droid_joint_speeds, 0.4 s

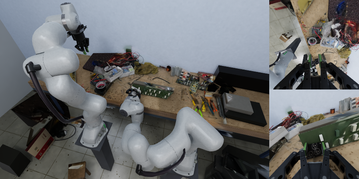R joints -42 -99 115 -127 21 173 111, 436 133 59, 97 -1 -23, -7 -96 -29, 51. L joints -2 -25 26 -120 5 100 -56, 398 534 424, 8 -7 -99, 98 -20 9, 27. Camera -450 -107 1014, 67 19 -72, 27 -96 0

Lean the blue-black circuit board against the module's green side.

[0.00, 0.01, 0.00, -0.01, -0.05, 0.00, 0.04, 0.53, 0.00, 0.00, 0.00, 0.00, 0.00, 0.00, 0.00, 0.70]
